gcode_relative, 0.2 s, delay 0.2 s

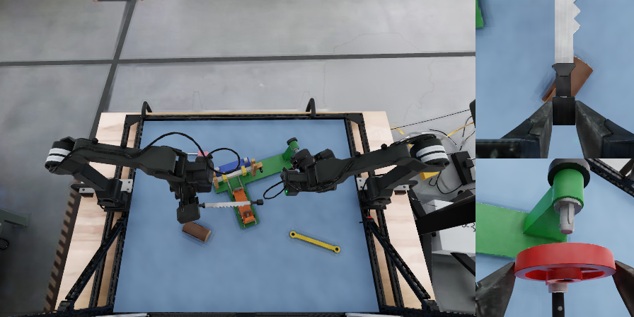R 109 -213 104, 69 7 -72, 40 -87 29, 72. L -55 160 159, -23 -17 -96, -95 -19 27, 16. Camera -301 10 1031, 42 1 -91, 0 -100 -1

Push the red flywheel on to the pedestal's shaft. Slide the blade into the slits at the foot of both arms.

T1 G91 G1 X0.7 Y0.1 Z-0.3 A-0.1 B0.0 C-0.2 S30.3
T2 G91 G1 X2.5 Y-2.0 Z-5.2 A-0.2 B-1.1 C0.6 S0.0
